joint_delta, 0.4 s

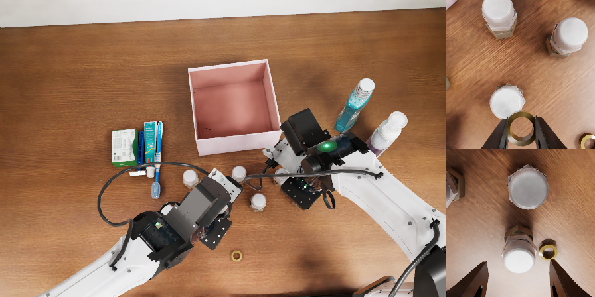R joints 24 87 56 -54 0 -20, 247 -140 78, 5 2 -100, 70 -71 2, 44. L joints -48 71 36 -25 -4 -6, 205 40 85, 38 -32 -87, -65 -76 0, 19. Camera 18 17 894, 37 0 -93, -4 -100 -2

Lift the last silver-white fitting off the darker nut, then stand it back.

R493476462521499578499 L501500501500499500489
